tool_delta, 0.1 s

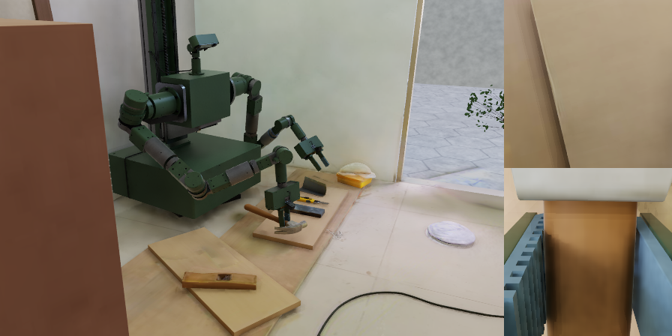R 128 796 1554, 9 99 -10, -71 0 -71, 24. L 347 740 2057, 55 71 -43, -65 4 -76, 64. Camera 885, 0 34 94, 100 0 0

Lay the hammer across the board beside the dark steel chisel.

R491434498502501486476 L500500500500500500501
